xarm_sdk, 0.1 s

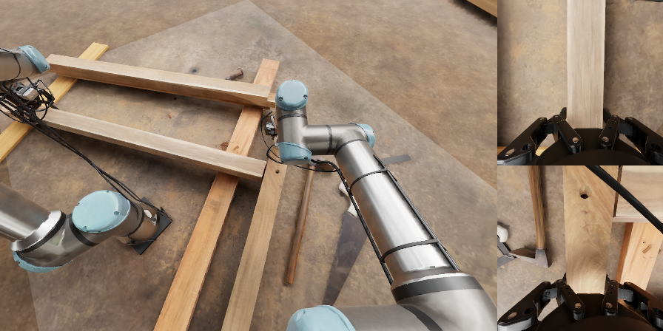R 569 184 117, 25 6 -97, -38 92 -4, 71. L 62 1047 81, 0 0 -100, -93 -38 0, 79. Camera 153 30 761, 34 27 -90, 62 -79 0
right.set_servo_cartesian([568.6, 184.5, 117.0, -177.6, 14.8, -157.2])
right.set_gripper_position(691)
left.set_servo_cartesian([62.0, 1047.4, 80.9, 179.8, -0.2, -67.9])
left.set_gripper_position(764)

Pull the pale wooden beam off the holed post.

right.set_servo_cartesian([568.6, 184.4, 116.9, -177.6, 14.8, -157.3])
right.set_gripper_position(305)
left.set_servo_cartesian([62.0, 1047.2, 80.6, 179.8, -0.2, -67.9])
left.set_gripper_position(357)
